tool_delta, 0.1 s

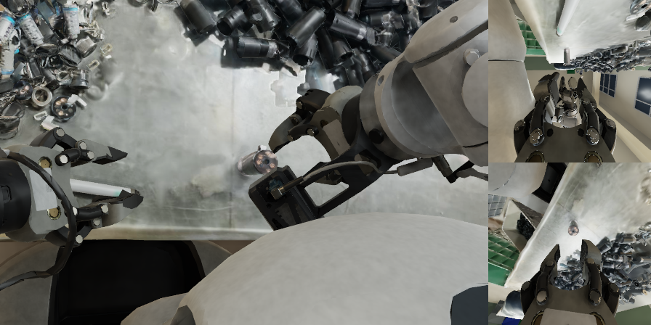R 266 595 76, -13 98 -12, -61 1 79, 38. L 86 609 49, 82 54 18, -21 0 98, 29. Camera 715, 33 94 10, 94 -33 0

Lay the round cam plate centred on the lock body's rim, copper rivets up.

R489496474499500500501 L500500500500500500501
